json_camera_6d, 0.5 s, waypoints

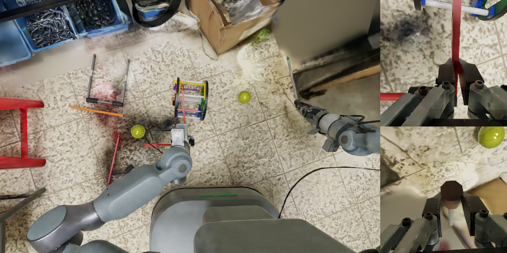R 468 -101 916, -24 -51 83, -96 2 -26, 22. L -22 36 929, 7 -25 97, 100 -3 -8, 7. Camera 1105, 9 -5 -100
{"right": {"position": [0.468, -0.101, 0.916], "rotation": [-0.117, 0.860, 0.496, -0.964, 0.022, -0.265], "gripper": 0.022}, "left": {"position": [-0.022, 0.036, 0.929], "rotation": [-0.043, -0.967, -0.251, 0.997, -0.025, -0.076], "gripper": 0.007}}

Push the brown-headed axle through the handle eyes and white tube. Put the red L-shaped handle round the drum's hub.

{"right": {"position": [0.436, -0.120, 0.934], "rotation": [0.069, 0.646, 0.760, -0.810, 0.481, -0.335], "gripper": 0.000}, "left": {"position": [0.096, 0.068, 0.958], "rotation": [0.102, -0.956, -0.275, 0.993, 0.083, 0.079], "gripper": 0.000}}
